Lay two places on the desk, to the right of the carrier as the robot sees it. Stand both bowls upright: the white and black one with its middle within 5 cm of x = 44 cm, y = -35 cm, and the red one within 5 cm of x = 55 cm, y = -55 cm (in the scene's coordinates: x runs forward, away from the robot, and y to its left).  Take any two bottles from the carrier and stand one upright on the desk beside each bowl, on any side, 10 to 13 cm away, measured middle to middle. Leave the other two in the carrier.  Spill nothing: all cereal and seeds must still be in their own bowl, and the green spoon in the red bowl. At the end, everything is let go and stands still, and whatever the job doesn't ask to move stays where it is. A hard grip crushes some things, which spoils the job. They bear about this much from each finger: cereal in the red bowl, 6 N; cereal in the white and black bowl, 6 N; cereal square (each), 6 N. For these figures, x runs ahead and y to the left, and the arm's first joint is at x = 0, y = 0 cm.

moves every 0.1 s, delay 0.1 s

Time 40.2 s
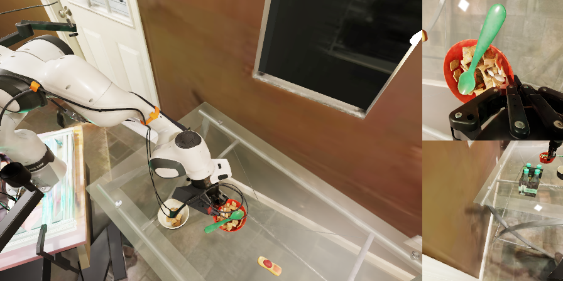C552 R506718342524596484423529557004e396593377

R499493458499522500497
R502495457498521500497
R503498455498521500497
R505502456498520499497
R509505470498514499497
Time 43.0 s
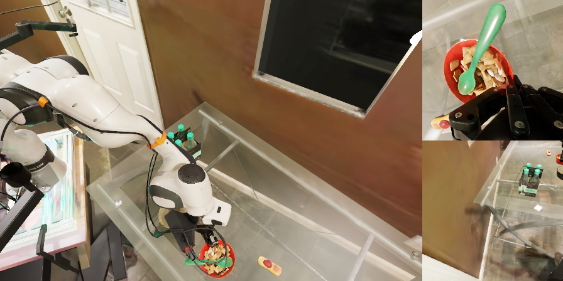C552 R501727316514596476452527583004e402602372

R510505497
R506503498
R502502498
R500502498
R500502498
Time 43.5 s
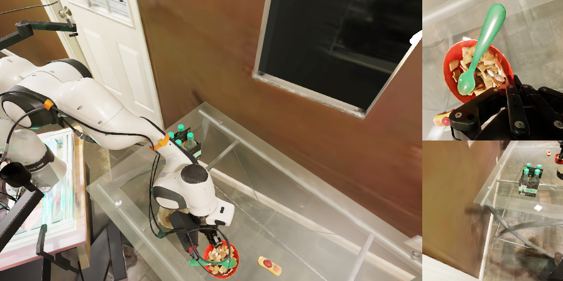C552 R504728316515596475453529583004e403604372

R499502498
R499502498
R499502498
R499502498
R499502498
R499502499
R499502499
hold
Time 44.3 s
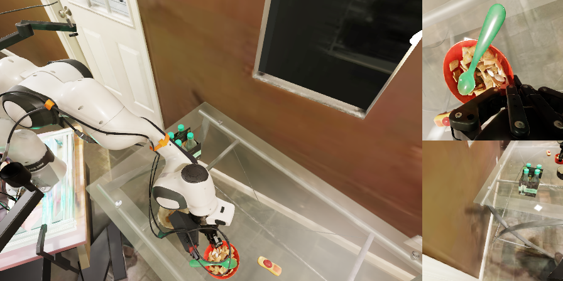C552 R505728316515595474452530583004e404605373

hold
hold
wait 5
R499501500501501500523
R499501500501501500523
R499501500501500500520
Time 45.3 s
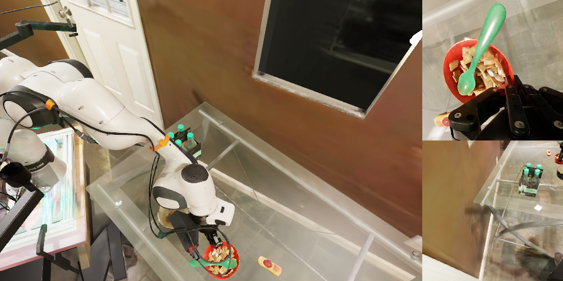C552 R504729315515595474453530583015e404605373

R501497500500500500512
R503494500
R503492500
R504492501
R503492501
R503492501
R503492501
R503492501
R503492501
R499483505
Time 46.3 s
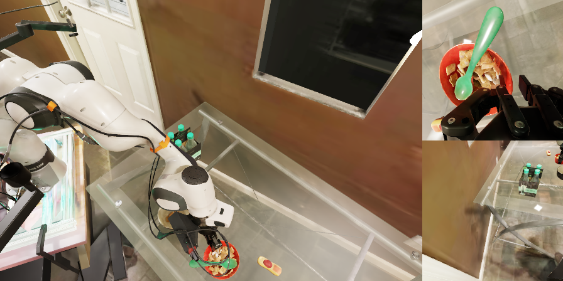C552 R504730315515595474452530583027e404605373

R495475509
R488463516501502500518
R479454523502504501518
R469448536504511502514
R462445547506517504505
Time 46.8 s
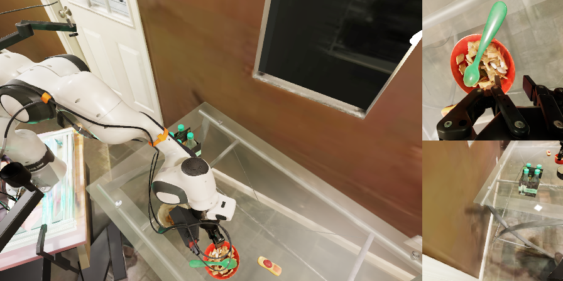C552 R505719318516595473456532584045e401599376

R459447557507522504500
R458450561508524504500
R459458557507524504500
R461465551507522504500
R464470545507521503500
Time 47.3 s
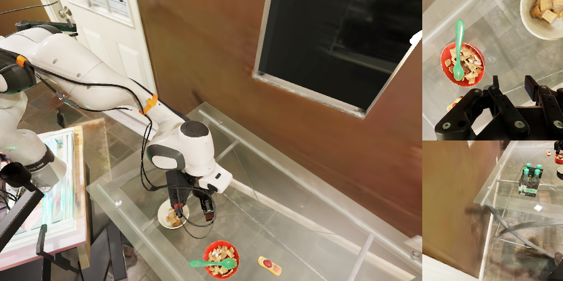C552 R497702338507597476482525595044e391587385

R466473543506521503500
R467474543507521502500
R468474544507521502500
R468475546507521502500
R468475547507521501500
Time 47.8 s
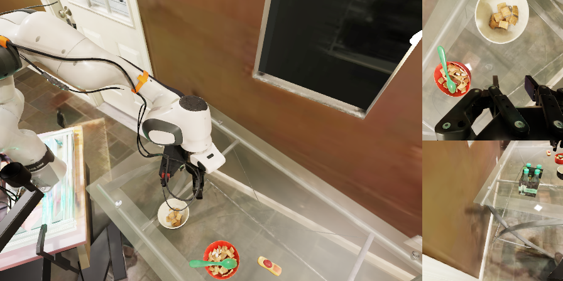C552 R491693352501598480508520598044e384580389

R469476548508521501500
R469476548508521501500
R468477548509521500500
R469478549509522500500
R468479551509521500500
